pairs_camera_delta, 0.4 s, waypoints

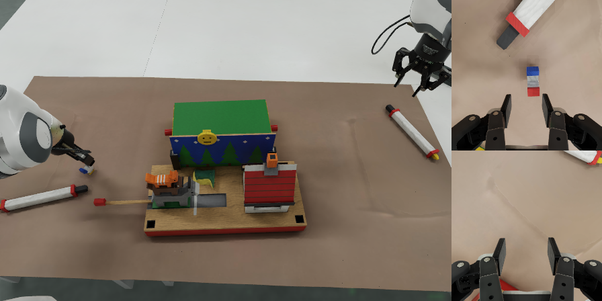R 508 -175 811, 0 58 82, 67 60 -43, 51. L -437 27 900, 12 40 91, -86 -42 30, 44. Camera 827, 0 -57 -82

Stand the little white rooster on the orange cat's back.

R: position x=+0 y=+0 z=+0 grip=+1 | L: position x=-17 y=+16 z=+3 rotation rx=+1.6 ry=-1.6 rz=-3.6 grip=-1
